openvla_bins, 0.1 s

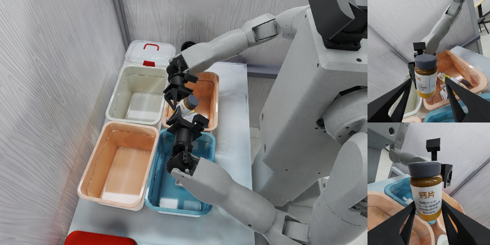R -13 -50 963, 10 85 -52, -82 -22 -52, 53. L 11 -33 918, 10 -77 63, 80 44 41, 72. Camera 1030, 0 -55 -84

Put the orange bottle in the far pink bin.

128 129 129 129 128 127 133 128 124 132 127 127 127 207
